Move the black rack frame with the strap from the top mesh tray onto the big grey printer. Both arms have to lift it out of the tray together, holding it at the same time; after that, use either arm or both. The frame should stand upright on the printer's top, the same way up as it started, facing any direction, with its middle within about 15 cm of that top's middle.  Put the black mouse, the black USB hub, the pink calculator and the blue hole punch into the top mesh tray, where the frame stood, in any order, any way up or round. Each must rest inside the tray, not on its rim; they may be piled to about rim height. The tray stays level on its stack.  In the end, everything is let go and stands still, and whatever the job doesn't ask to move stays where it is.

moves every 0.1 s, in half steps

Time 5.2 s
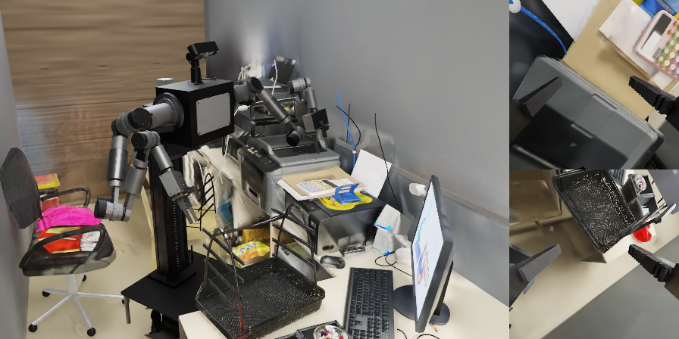C520 R448679608546582465496463407092e384676620 L579667767524596484447499415092e557654807

L501502494498496501500e499500496
R501504504 L505508479499488506500e500500486
R501504504 L509516460499476510500e498496472
L514522442499464513500e495496457
L517528428499456513500e493494447
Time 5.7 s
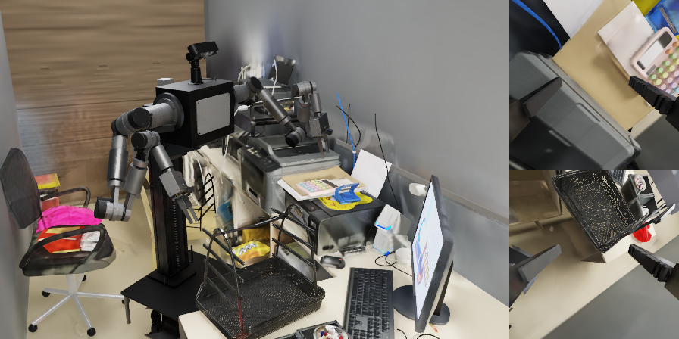C520 R448679608546582465496463407092e384676620 L581671758520597489468496405092e556654800

L520532422499452510500e491492441
L520536419503448505500e488488436
L520536419507446500500e486484430
L522534425508448494500e485480431
L522530432509452489500e483480435
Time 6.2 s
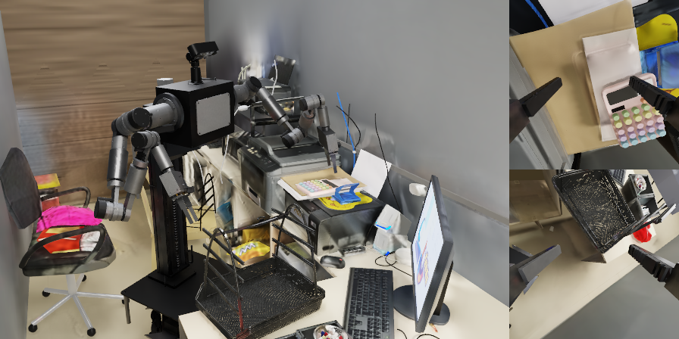C520 R448680608546582465496463407092e384676620 L587680738522597504517500401092e552650784

L520524441509458484500e482478437
L521516449508464483500e483478446
L519512461506470484500e484480455
L514506471504478485500e488486467
L508502483503490491500e492492481
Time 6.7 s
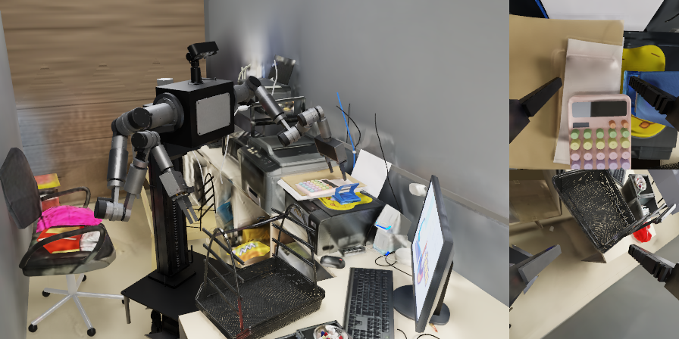C520 R448680608546582465496463407092e384676620 L591683727533593517544501410092e549645772

L503502493e497498495
hold
hold
hold
hold
R496502493503502498500 L500514500498498501477
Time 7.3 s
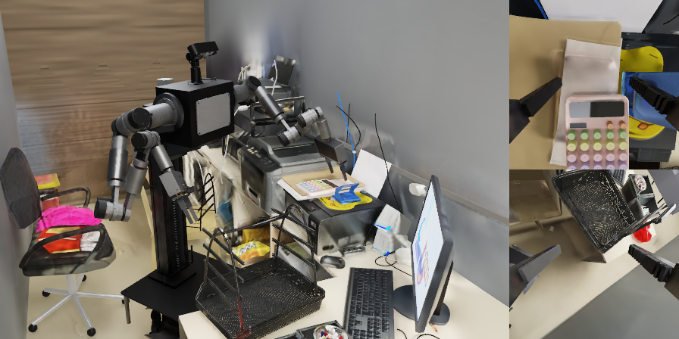C520 R448680608546582465496463407092e383676621 L591683726534593517544500410088e548645771

R493504486507504496500 L499524498497496499477
R493504486505504497500 L498522497500496500486
R491504487505502497500 L497524499
R492506484507504496500 L500526500
R492506488506504498500 L500522500
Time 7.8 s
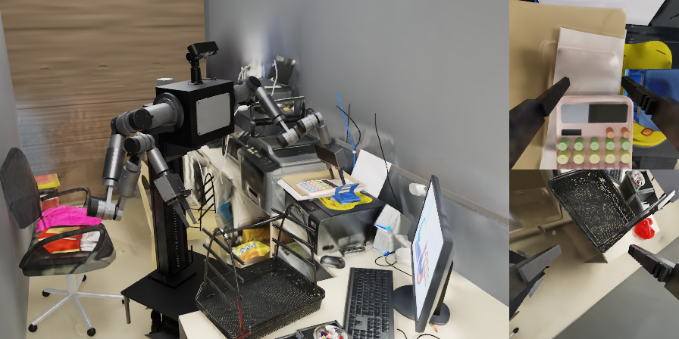C520 R447681604548582468491469406092e375676624 L591689726533593517546500411071e547648772

R491506487506504498500 L493512497
R489506481508504494500e462496508 L489508495
R488506479508504494500e459496511 L486504493
R488508479509504496500 L483502492
R488508479508506494500 L487500492500502500500
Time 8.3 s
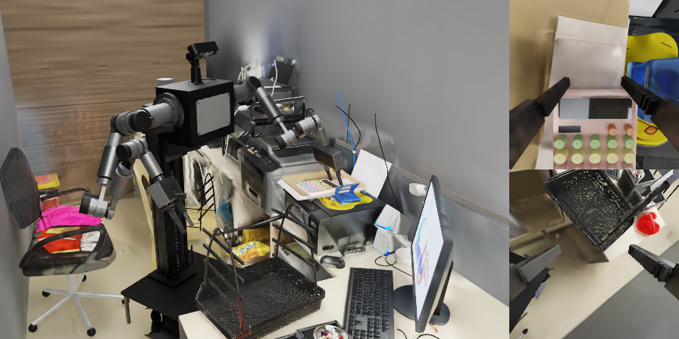C520 R444682599550582472486476404092e368676626 L589691725534593517546500411070e545649771

R488506479508506494500 L493500493
R489506481509506496500 L488500489500506500500
R491506480508504494500 L481500482500510500500
R494504487505502497500 L485502488500508500500
R493506490505504497500 L486502490500508500500
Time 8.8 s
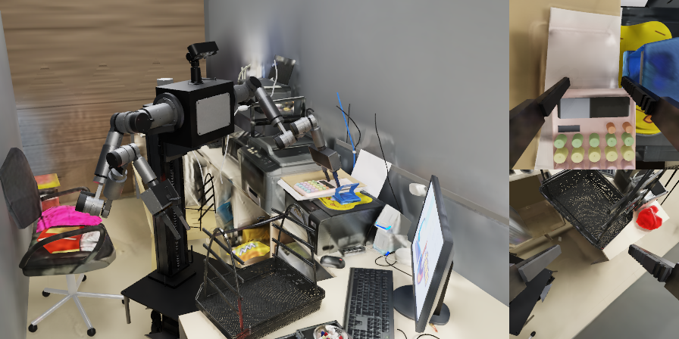C520 R442683594552582475482483403092e364676629 L585691721535592515541499409070e544649770

R492506484508504494500 L480502485500510500500
R494504487506502498500 L488500489500506500500
R494504487505504497500 L486500490500506500500
R491504482507506496500 L480502485500510500500
R492504488505504497500 L485502488500508500500
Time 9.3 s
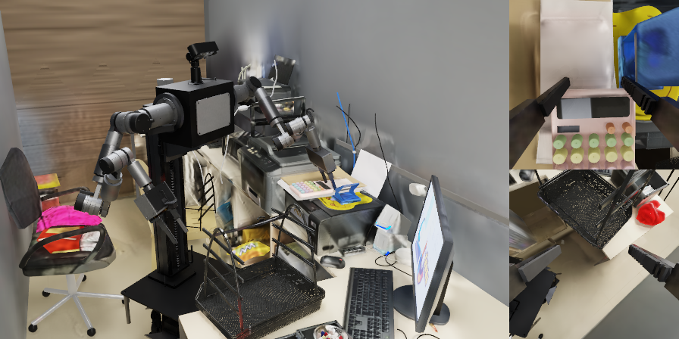C520 R440685591554581478477489403092e362676631 L581691718536592513534499406070e542650769

R494504487505502497500 L486500490500506500500
R492506484508504494500 L479500487501508502500
R495504489505504497500 L485502488499508503500
R494504487505502497500 L484502491498506501500
R491506482507504496500 L478500488500506500500
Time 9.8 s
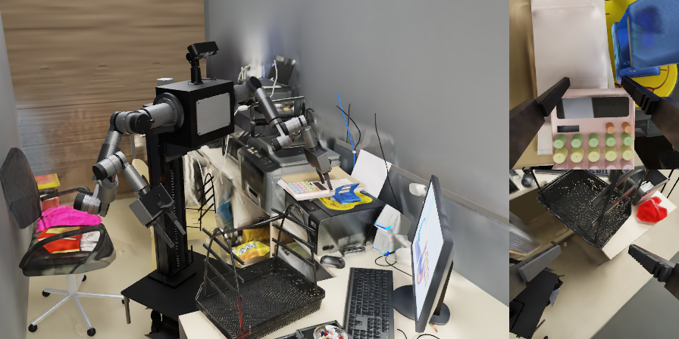C520 R438686587557580481475495403092e362676632 L577691715536593510528499404070e541651768

R494504487506504498500 L486502493
R494504487506502498500 L500492500
R492504481508504494500 L509484503
R492504484507504496500 L511478502501504497500
R495502489503502498500 L509474499503506493500
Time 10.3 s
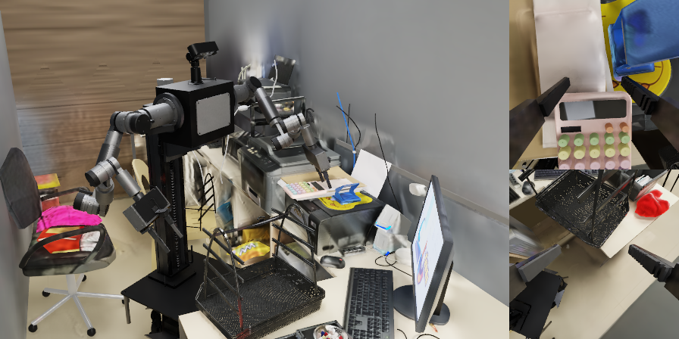C520 R436687583559579484471502404092e361676632 L577688715538592510526500403070e541650767

R497502492503502498500 L508472497502506492500
R497502492505502497500 L508472497502506492500
R496502491503502498500 L508472497503506493500
R496502491503502498500 L506474494502506492500
R497502492503502498500 L503474491501506490500
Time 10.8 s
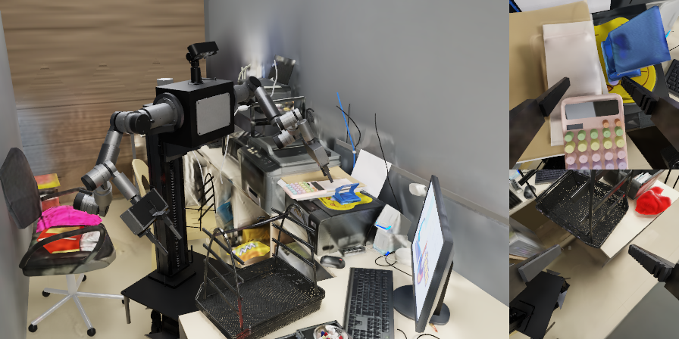C520 R435688581560579486470506405092e361676632 L578681714545589509520500402070e543647766

R497502492503504498500 L505474489502508492500
R497502492 L505472489502508492500
R497502492503502498500 L505472489502508492500
R497502492 L504474488502508492500
L496480486497506495500e489502491
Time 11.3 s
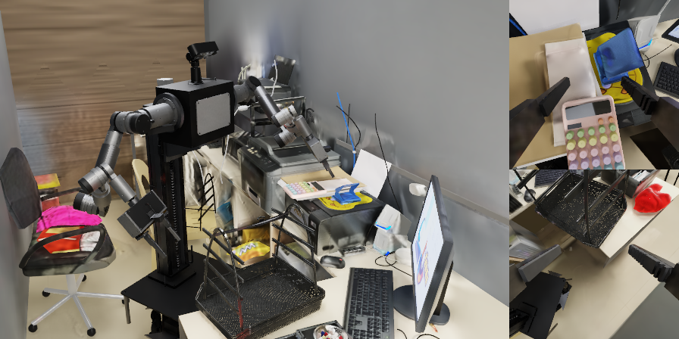C520 R434688579561578486468509406092e361676632 L579673711552585506513499401070e543644764

L489484483494506499500e484508491
L487490485494506502500
L490490485494504502500
L491490487496504501500
L491492487496504501500
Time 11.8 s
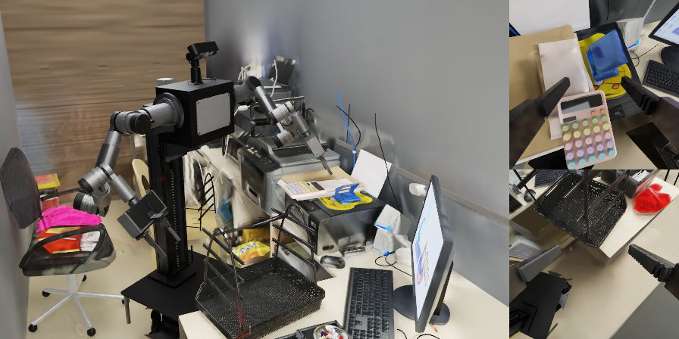C520 R434688579561578486468509406092e361676632 L577670707552585500509494401070e541644763

L493494490
L493494490498502501500
L493494490497502502500
L494494492497504502500e489506495
L496496493e489506495
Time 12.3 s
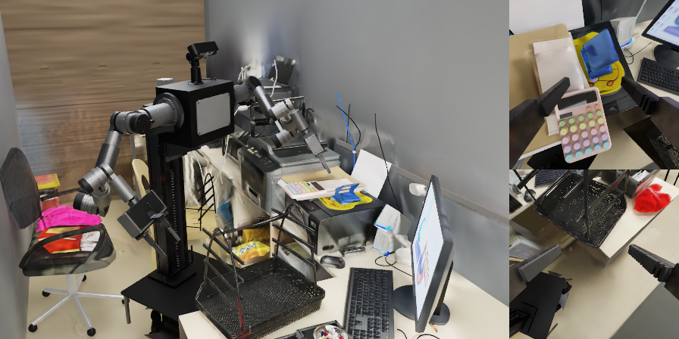C520 R434688579561578486468509406092e361676632 L575668704551586496506492401070e540644761

L493496493497502499500
L496496493
L497496495498502501500
L497496495
L497498495498500501500
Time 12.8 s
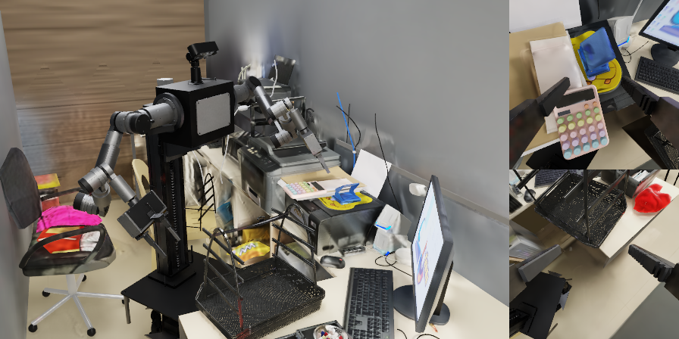C520 R434688579561578486468509406092e361676632 L574668703551586494505490401070e539644761

L497498495
L498498497498502501500
L498498497
L498498497
L498498497497502499500
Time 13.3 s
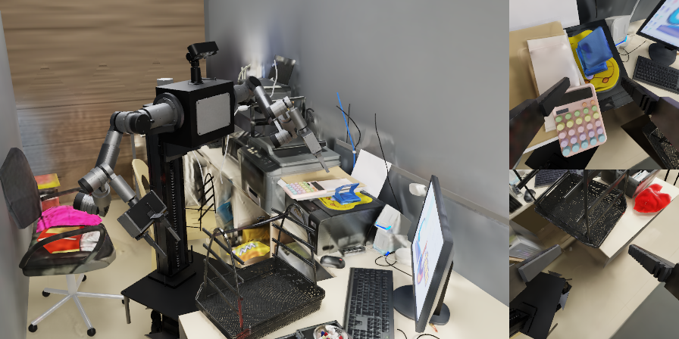C520 R434688579561578486468509406092e361676632 L573667702550586492504489401070e539644760

L498498497
L498498497
L498498497
L498498497
L498498497498502501500
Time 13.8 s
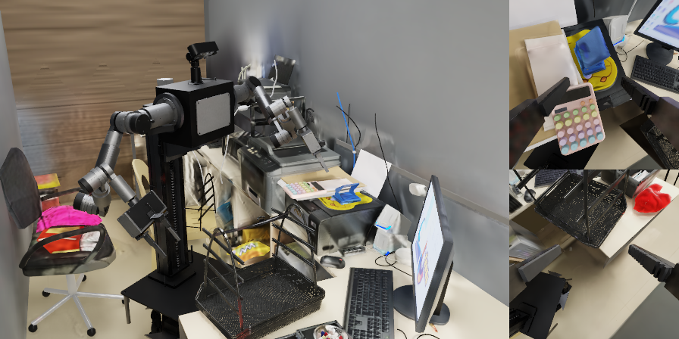C520 R434688579561578486468509406092e361676632 L573666701550586491504488401070e539644760

L498498497
Le492504496
hold
hold
hold
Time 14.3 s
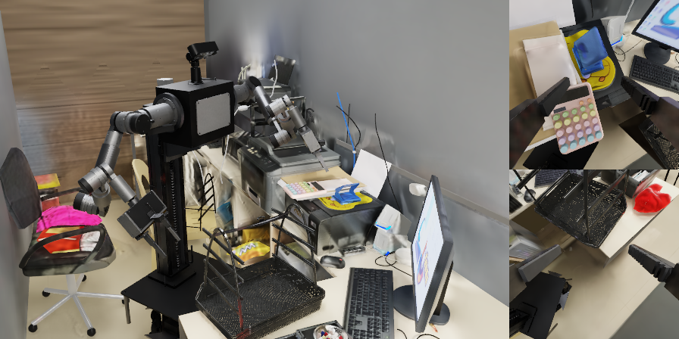C520 R434688579561578486468509406092e362676632 L572665701550586490503487401070e538644760

hold
R503502498503502498500e503502501
R511504491511506491500e508504502
R522506478519512485500e516506499
R535510469526518478500e524506496
R542514462533522473500e531508496
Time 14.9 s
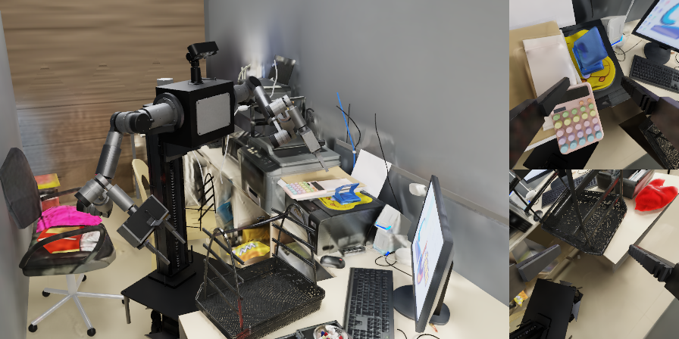C520 R440690574570571491461528412092e365677631 L572665701550586490503487401070e538644760

R547520459539524472500e537508494
R555524456542526469500e542508494
R559528458545526467500e544508494
R558532461548526468500e544506494
R559534465548524470500e543504493
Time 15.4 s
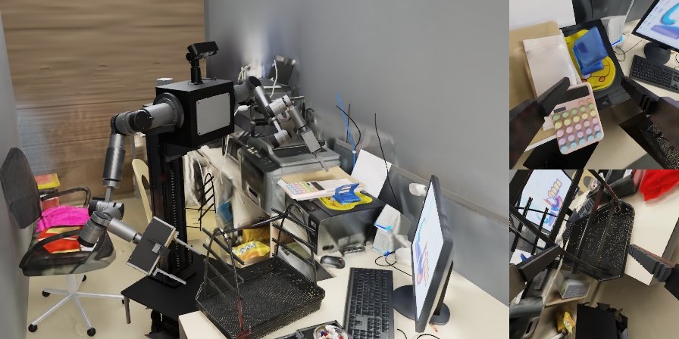C520 R454698563586550498458571443092e376679630 L572665701550586490503487401070e538644760

R556534472544522475500e540502492
R552532480542520479500e536502493
R546528486535516484500e530500494
R535522491525510488500e523500494
R521512495514506493500e514500496
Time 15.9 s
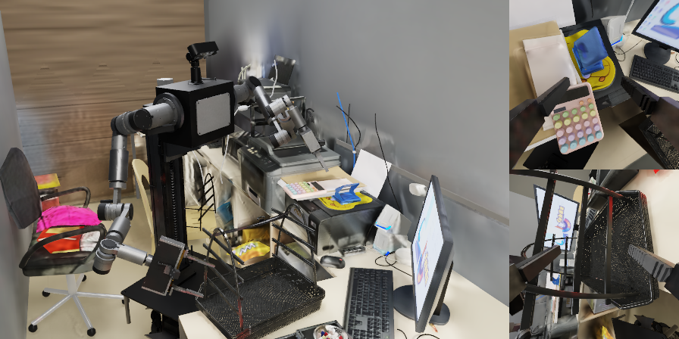C520 R465705559593537499464590474092e384679629 L572665701550586490503487401070e538644760

R509504499505502497500e504500499
hold
hold
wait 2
L497504495498502501500e498502501
L488512479496508505500e493508500
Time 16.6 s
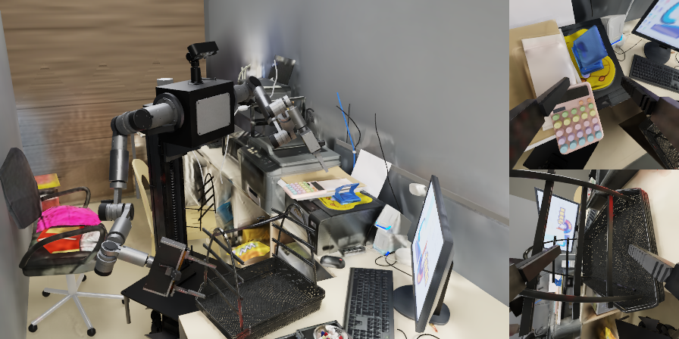C520 R466706559593536499465591476092e384679629 L572666700549586489502486401070e537645760

L478524457494516509500e487512499
L465536437491524511500e482518498
L451542420486530514500e474526498
L438546407482534517500e467530498
L425544399478538517500e463532498
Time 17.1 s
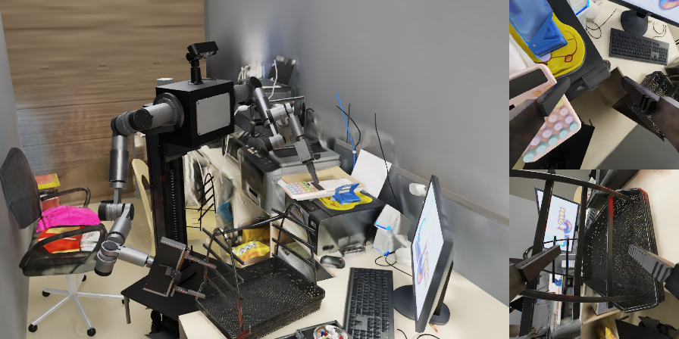C520 R466706559593536499465591476092e384679629 L560676680533588467478473406070e531651759

L415538391473538518500e461534500
L408530388470538520500e457532500
L405520391466536521500e452532501
L405508395462530518500e452534504
L410496402461526517500e450532505
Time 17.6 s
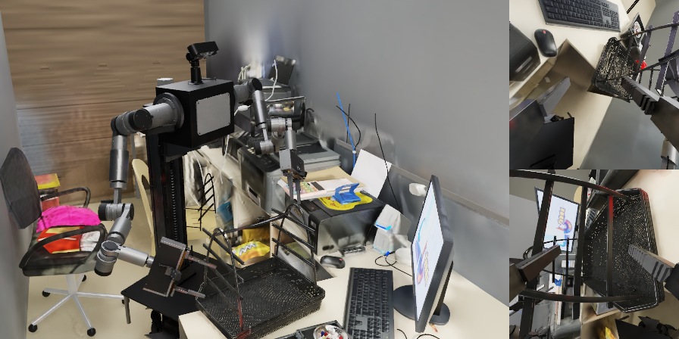C520 R466706559593536499465591476092e384679629 L536681651503575434457442431070e520659759

L418486410460522515500e449528503
L431476419458516513500e450526505
L446470430460510512500e453522505
L458468441465504512500e457518505
L469470454468502510500e462514504
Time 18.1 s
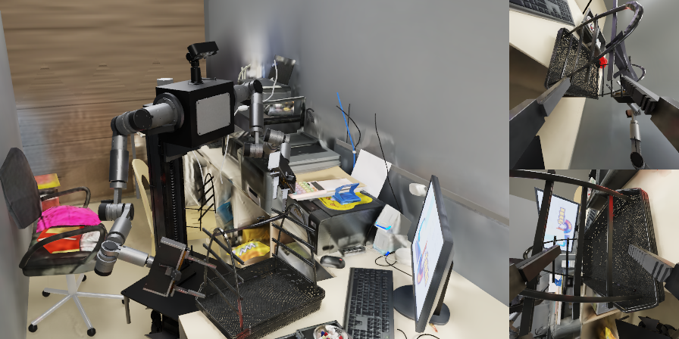C520 R466706559593536499465591476092e384679629 L521673631487547413458418462070e508664760

L481474465471500507500e466512503
L489478473478496507500e473510503
L495484482486496504500e479506502
L499490491491498501500e488502501
L498496497e496502501
